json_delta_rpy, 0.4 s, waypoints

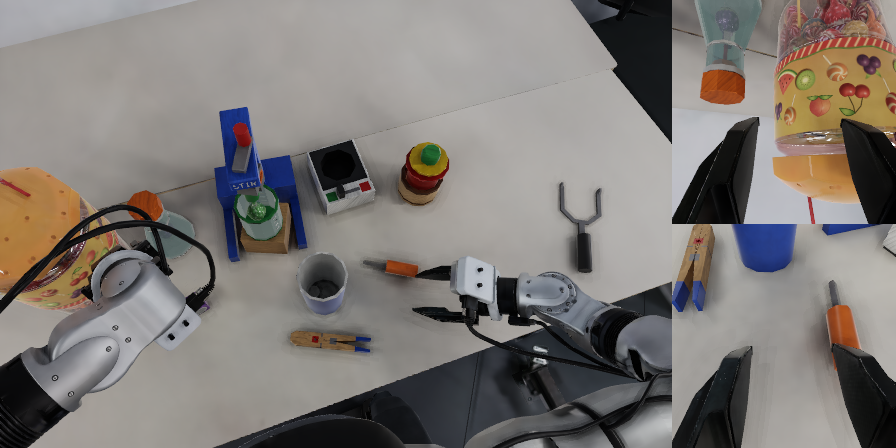R 205 -195 38, 45 77 -46, 87 -50 2, 43. L 335 161 173, 57 34 -75, -45 89 6, 44. Camera 90 -20 680, 37 -14 -92, -35 -94 0

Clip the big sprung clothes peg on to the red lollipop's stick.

{"right": {"position": {"x": -47.6, "y": 74.2, "z": -14.8}, "rotation": {"roll": 5.2, "pitch": -1.7, "yaw": 3.6}}, "left": {"position": {"x": 50.5, "y": 35.6, "z": 81.4}, "rotation": {"roll": 7.5, "pitch": -24.8, "yaw": 8.9}, "grip": 0.27}}
